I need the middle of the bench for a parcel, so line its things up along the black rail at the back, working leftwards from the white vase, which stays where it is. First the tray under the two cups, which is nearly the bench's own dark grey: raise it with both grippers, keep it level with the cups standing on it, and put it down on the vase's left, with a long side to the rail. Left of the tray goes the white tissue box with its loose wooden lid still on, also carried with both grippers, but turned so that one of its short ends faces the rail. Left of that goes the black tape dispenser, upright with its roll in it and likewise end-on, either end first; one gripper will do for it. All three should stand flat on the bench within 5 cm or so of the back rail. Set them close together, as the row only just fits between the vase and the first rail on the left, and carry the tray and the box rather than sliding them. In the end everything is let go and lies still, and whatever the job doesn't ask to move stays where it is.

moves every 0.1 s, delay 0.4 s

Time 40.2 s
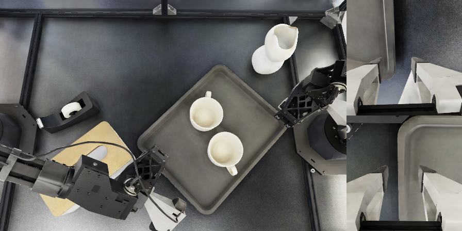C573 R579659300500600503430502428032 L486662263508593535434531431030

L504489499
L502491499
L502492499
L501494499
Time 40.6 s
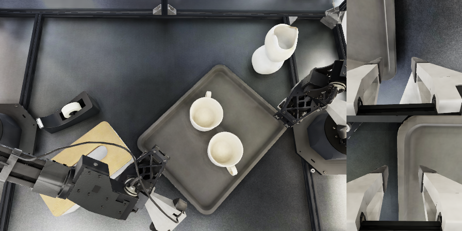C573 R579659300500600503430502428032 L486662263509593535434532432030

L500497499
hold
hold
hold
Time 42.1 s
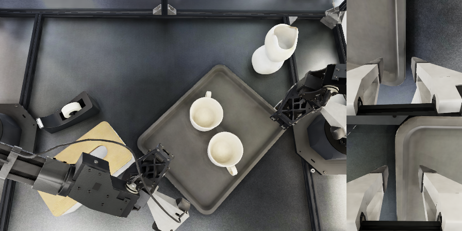C573 R578663301500600503431502428032 L490661264514593534434534433030

R505509498 L497518508501498503500
R505510498 L497518507501498503500
R505511498 L497519507501498503500
R505512498 L498518507501498502500
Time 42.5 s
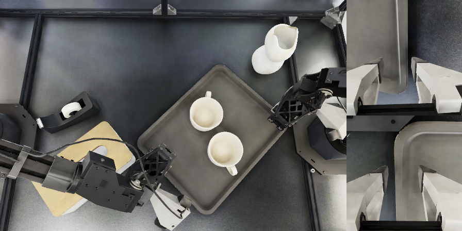C573 R578668301500600503430502428032 L491665265514593534433534434030

R505511498 L498518507500498502500
R505508498 L497515507500497502500
R505505498 L496513507500497502500
R506503498 L495512507501497503500
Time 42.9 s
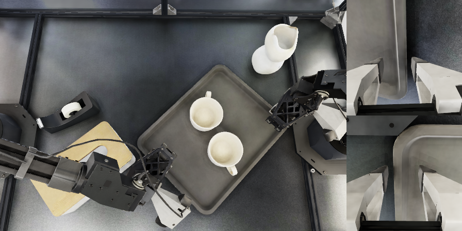C573 R578670301500600503430502428032 L491668266513593534432534434030

R505503498 L495511507501498503500
R505503498 L495511507501498503500
R506503498 L496510506500498502500
R504501498 L496508506
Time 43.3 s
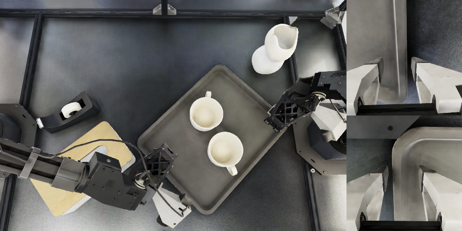C573 R578672301500600503430502428032 L492669266514593534433534434030

R502501499 L497505503
L498503501
L499502500
hold
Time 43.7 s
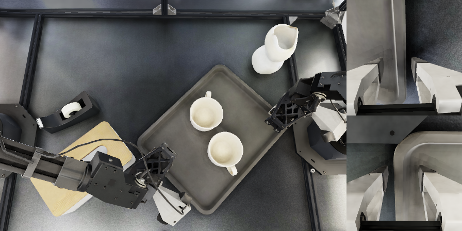C573 R579673300501600502430502429032 L491671267512593534433533434030

hold
hold
R500500500500500500469 L500500500500500500470
R500499500500500500469 L500500500500500500470
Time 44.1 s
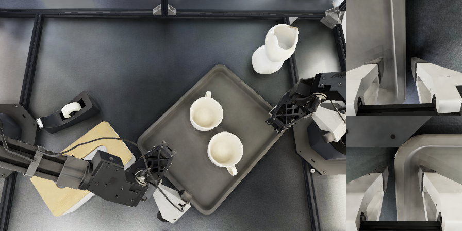C573 R579673300501600502430502429032 L490672267511593534433533433030

R500500500500500500483 L500500500500500500484
R500500500500500500486 L500500500500500500492
R500500500500500500486 L500500500500500500492
R500499500500500500486 L500500500500500500492
R495492503 L495492502
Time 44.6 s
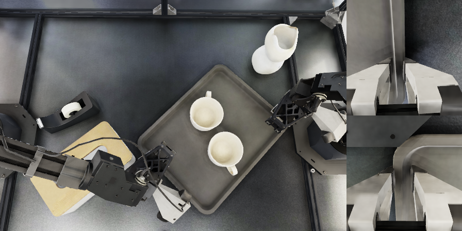C573 R579673300501600502430502429015 L490672267512593535433533433009

R491485505 L491485505
R491486505 L491486504
R494491504 L496487500
R496496502 L498491498
R497497502 L499492498
R497497502 L499492498
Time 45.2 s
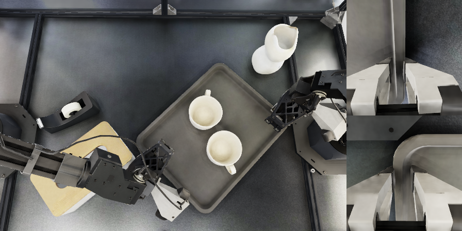C573 R578671301501600502429502429015 L489671269511593535434533433009

R497497503 L499492498
R498498502 L499493498
R499499501 L500495498
L501496497
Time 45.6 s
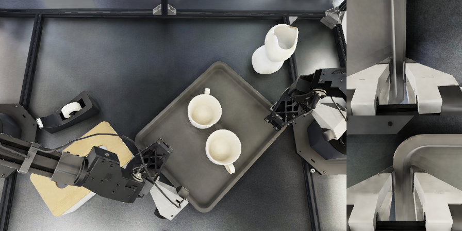C573 R578670301502600502429502429015 L488670269511593535434533433009

L501498498
L501498498
L501499498
L501499498
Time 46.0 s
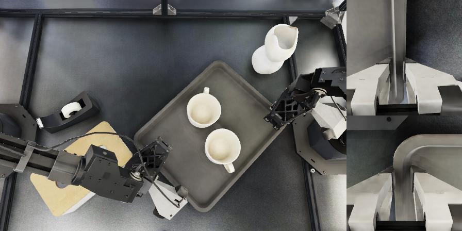C573 R577669301501600502429502429015 L488669269510593535434533432009

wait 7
R501492502500499500490 L501492499
R502483505500498500490 L503483499500499500492
R501472507 L504472502
R502465507 L504465504
R502465503500503500490 L499465512500503500492
R501467501500507500490 L494468520500505501492
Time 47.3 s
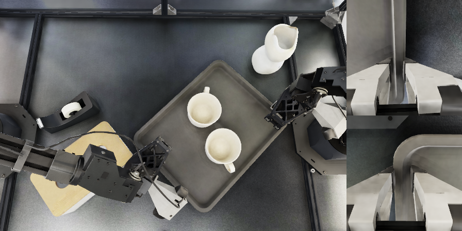C573 R577668301501600502430502429015 L488667269511593535434533432009

R499477497500511500490 L488478529500508501492
R496485494500513500490 L484488536500510501492
R493493494500514500490 L481499539499510501492
R491498495500514500490 L481504539499510501492
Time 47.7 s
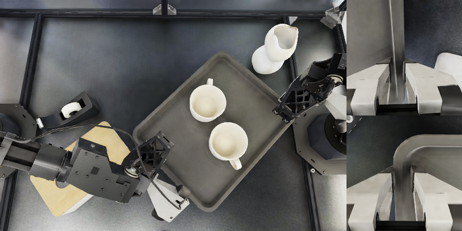C573 R578656303501600502430502429015 L489655271513593535432534435009

R490503497500513500490 L482509539500509501492
R489506499500513500490 L482512540500509501492
R488508502500512500490 L483514541500508501492
R487508504500512500490 L483514542499507501492
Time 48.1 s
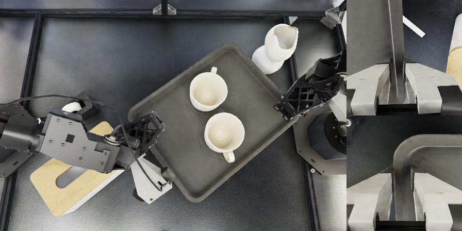C573 R577652301501600502420502440015 L484650282518593532423533446009

R487508506500511500490 L484515542499506502492
R487508508500511500490 L484515543499506502492
R486508510500510500490 L484515543500505502492
R485507511500510501490 L484515544500505501492
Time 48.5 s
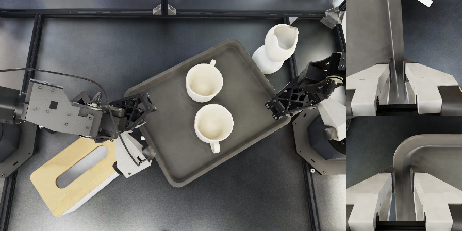C573 R573654300501600502412502452015 L479652294523593529416534458009

R485507512500510501490 L485515544500505501492
R484506513500510501490 L485515544499505502492
R484506514499511501490 L485513545499504502492
R484505513499511501490 L485514545499504502492
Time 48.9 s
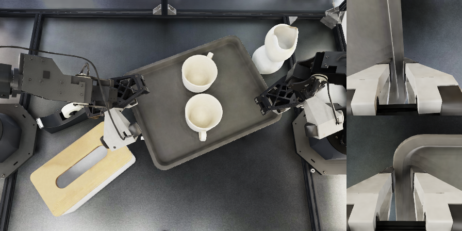C573 R569657303502600502408503461015 L474655306526593526412534467009

R484505513500511501490 L486515545499504502492
R483505512500511501490 L487516545498504502492
R484505513500511501490 L489517546498504502492
R485504513500512502490 L491516547498504502492
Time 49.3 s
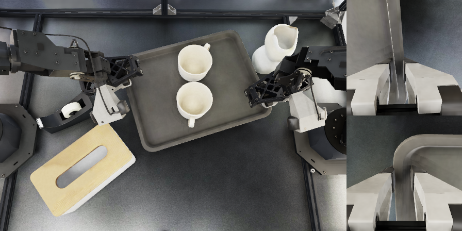C573 R564660307503600502405503470015 L470656320529593523409534477009

R487504514500512502490 L494516548498505501492
R488504514500512502490 L495515547498505501492
R491502510500509502490 L496513533
R493503509500508502490 L498514529498500501492
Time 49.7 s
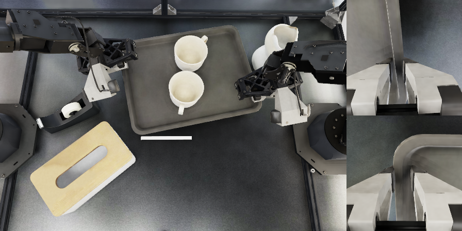C573 R560662311503600502402504480015 L467659333531593520407534487009

R495504509500508502490 L500515529498500501492
R495503510500508502490 L501514531499500501492
R495502508500507502490 L500513525498499501492
R496504505499506502490 L498515519498499501492
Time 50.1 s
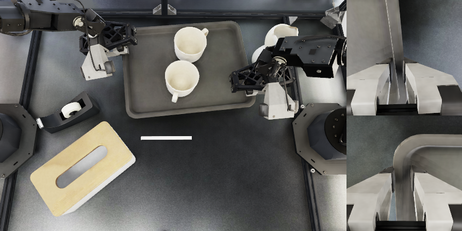C573 R557664315504600501401504489015 L467661344533593517406534496009

R496506504500505502490 L498516516
R497506504500504502490 L498517514
R498506504500504502490 L498516512499497501492
R498506503500504502490 L498516512
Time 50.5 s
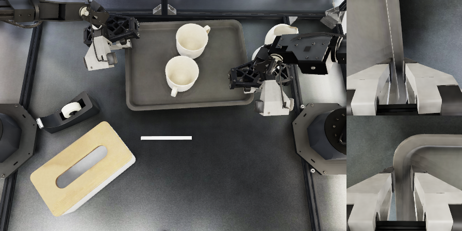C573 R557666317504600501400504493015 L468663351533593515406534499009

R499506502500504502490 L499516512499498501492
R498506503500504503490 L499515512
R498504502500504503490 L499514510
R498502501499504502490 L497512509
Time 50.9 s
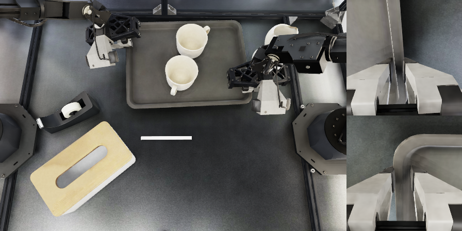C573 R557668318504600501400505494015 L468666353533593515406534500009

R498500500499504502490 L497509507
R497499500500504502490 L497508508
R497498500500503502490 L497508508
R497498500500504502490 L497508508
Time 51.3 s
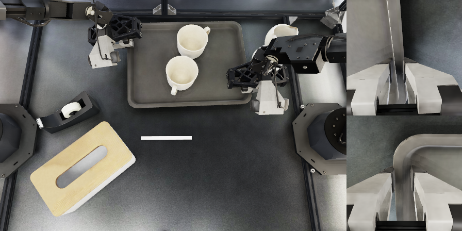C573 R557671319504600502400504495015 L469668354533593515406534500009

R497498500500503502490 L497506506
R498499500 L497504504
L498502503
L498501502
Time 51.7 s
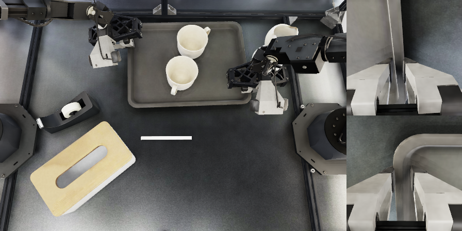C573 R557671319504600501400504496015 L469669355533593515406533500009

L499500502
hold
hold
hold
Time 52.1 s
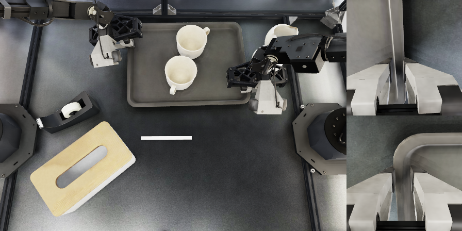C573 R557671319503600501400503498014 L469670356533593515406533499009

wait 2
R500504500 L499505500
R500509500 L500509500
R500508500500500500518 L500508500500501500521
R501506499499499499518 L499505498500501500521
R501504499499499499515 L499503498500501500516
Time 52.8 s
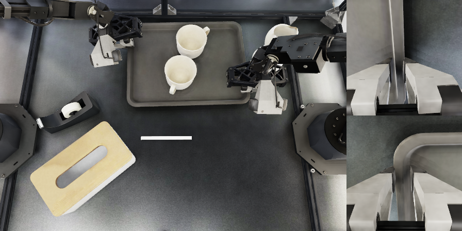C573 R557671319502600501400502499014 L469670356533593515406533498009

R501504499 L499503497
R501504499 L499503497
R501504499 L499503497
R501503499 L499503497
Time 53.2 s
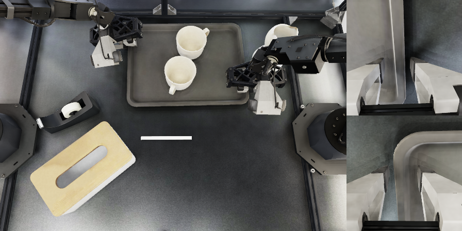C573 R556672319501600502400501499030 L469671357533593515406533499028

R500490499 L494492497
R499478500 L490481497
R496465500500501501500 L487467498499498500500
R492458501 L487459497500496499500
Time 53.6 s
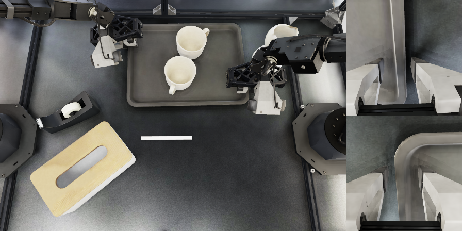C573 R557672319502600501400502499031 L469671357533593515406534499029

R483460497497504502500 L486462488500490499500
R474464494495507502500 L488466479499484499500
R466470490493508503500 L490472469499481499500
R462475488493508503500 L493477461499482499500
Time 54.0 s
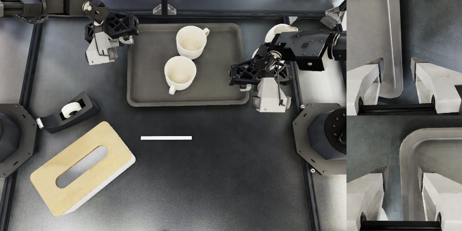C573 R557666319504600500400504499031 L466666356532594514406533498029

R460479487492509503530 L495481459499482499532
R458482486492509502530 L494484459499481499532
R458484486492509502517 L494487459499481500519
R458484486492508502500 L494488459499481500500
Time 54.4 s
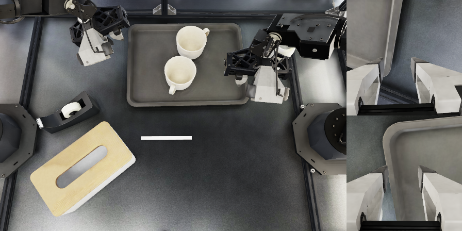C573 R550655317502600493400502508031 L461655349529594519409533476029

R457485485492508503500 L494489459499481500500
R457485485492509503500 L494490459500481500500
R457486484492509503500 L493491459500481500500
R456486484492509503500 L493492458499481499500
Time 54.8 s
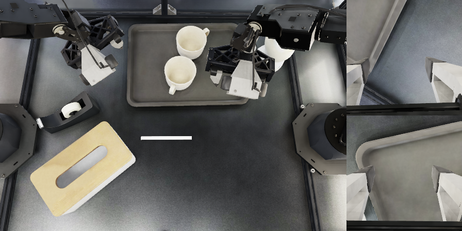C573 R537650313499599483402502519060 L459650335524594524419533451060

R456486483492508503500 L493493459499481500500
R456486483492508503500 L494493459499481500500
R456486482492508504500 L494494460499481500500
R456485482492509504500 L494494460499481500500
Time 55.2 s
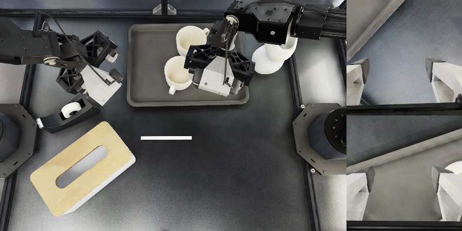C573 R523647308495596474405503531060 L457647321517595528436532430060

R456485481492509504500 L494494461499481500500
R456485481492508504500 L495493461500481499500
R457485480492508504500 L497491461500481498500
R457485479492508504500 L499491461499482498500
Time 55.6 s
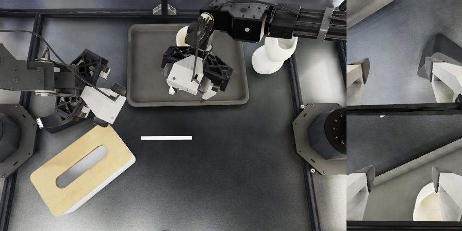C573 R509644304490593465409506541060 L455645307510595529457531415060

R457485478492508504500 L499492462499482499500
R457485479492508504500 L499494462499481499500
R457485478492508504500 L498495462499481499500
R457484478493508504500 L498495462499482499500
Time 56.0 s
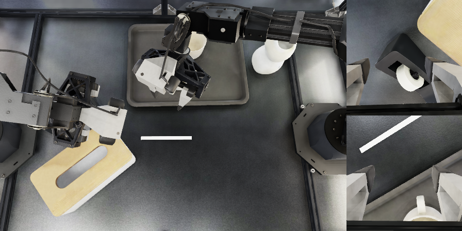C573 R496643299484589458414509550060 L452644294502595530481530406060

R457484477493507505500 L498495463499482499500
R457484476492507505500 L499496463499482499500
R457484475492508505500 L499497464499482499500
R458483476493508505500 L498497464499482500500
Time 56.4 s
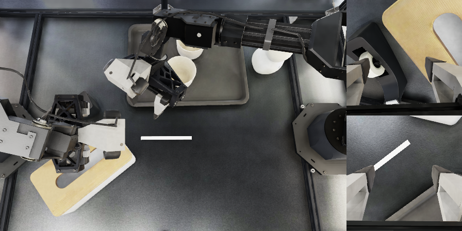C573 R482642293479585452420513559060 L450642281496596528506528404060

R458484475493508505500 L499498465499482499500
R459483474493507506500 L499499467499482499500
R471484480495504505500 L500499478500489499500
R475484482495504505500 L500500481500491500500
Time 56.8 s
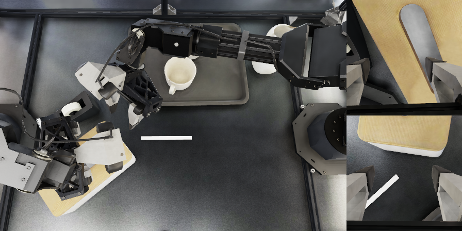C573 R469642287473580447426518565060 L449641269491597524529526408060

R475483484496505505500 L501501482500490500500
R476484483496504505500 L501501482500490499500
R481483484497503506500 L501500486500494499500
R485485486497502506500 L501503490500495499500
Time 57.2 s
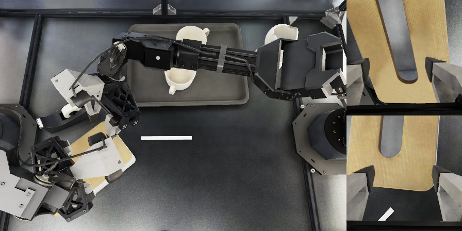C573 R458643281467576444432522570060 L448641260487597521547524415060

R487486488497502505500 L502505492500496499500
R488487490497502504500 L501506493501496499500
R489486490498502504500 L501507494501497500500
R490485489498501505500 L500506494501497500500
